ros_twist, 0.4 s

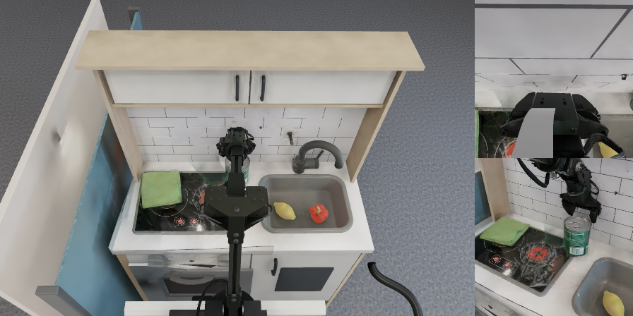R 421 -24 93, 51 -1 -86, -3 -100 0, 51. Camera -200 8 857, 61 -4 -79, -5 -100 1

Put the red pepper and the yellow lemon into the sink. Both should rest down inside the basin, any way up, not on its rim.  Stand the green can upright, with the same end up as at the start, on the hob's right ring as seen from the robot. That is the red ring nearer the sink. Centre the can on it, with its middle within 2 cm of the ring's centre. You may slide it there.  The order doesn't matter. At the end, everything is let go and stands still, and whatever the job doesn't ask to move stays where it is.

twist: {linear: {x: 0.001, y: 0.002, z: -0.016}, angular: {x: 0.01, y: 0.04, z: 0.00}}
gripper: {position: 0.051}
